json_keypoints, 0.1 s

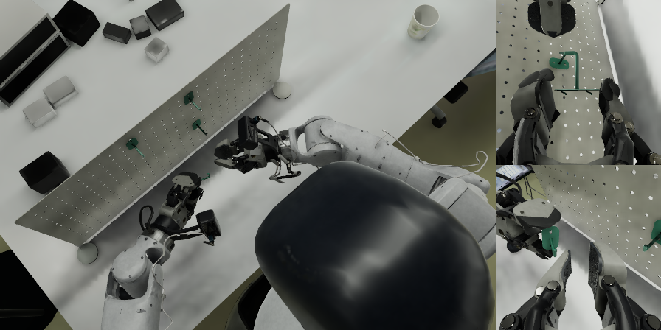R 430 -84 208, 59 79 -18, 75 -62 -23, 18. L 426 -3 186, 33 -91 -26, -42 10 -90, 45. Camera 140 91 1248, 21 -20 -96, -68 -73 0
{"right": {"points": [359.3, -178.1, 229.6, 416.0, -72.0, 212.7, 444.3, -95.2, 204.0]}, "left": {"points": [386.6, 106.0, 216.9, 412.3, 0.4, 156.4, 439.9, -6.3, 215.0]}}

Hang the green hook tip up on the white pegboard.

{"right": {"points": [364.3, -183.7, 232.1, 414.2, -74.2, 215.0, 444.1, -95.9, 205.9]}, "left": {"points": [404.1, 101.1, 223.5, 431.8, -7.9, 176.0, 447.0, -13.0, 217.7]}}
